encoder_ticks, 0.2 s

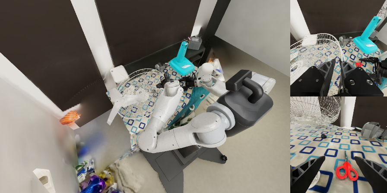R joints -104 -67 88 -109 7 23 33, 427 -135 42, 69 57 -45, 63 -77 0, 78. L joints 45 -38 -37 -131 -105 37 56, 434 44 221, 67 -43 -61, -44 -89 13, 11. Camera 15 542 996, 43 -33 -84, -61 -79 0
859,1287,3053,812,2126,2310,2426,78,2560,1614,1624,552,850,2469,2684,11

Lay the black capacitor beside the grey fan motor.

887,1284,3029,825,2119,2316,2430,79,2560,1614,1624,552,850,2469,2684,0
